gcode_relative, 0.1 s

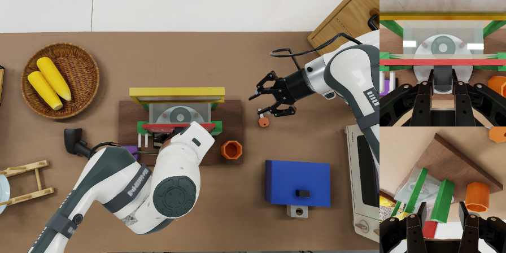R 645 -190 135, -24 69 -68, -81 -53 -25, 50. L 556 49 158, 38 2 -92, 0 -100 -3, 27. Camera 484 11 870, 13 1 -99, -1 -100 -1

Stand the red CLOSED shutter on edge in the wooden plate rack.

T1 G91 G1 X-1.0 Y-2.0 Z-2.3 A-1.2 B-1.2 C2.0 S49.8
T2 G91 G1 X0.2 Y-0.3 Z11.7 A0.0 B0.0 C0.0 S0.4
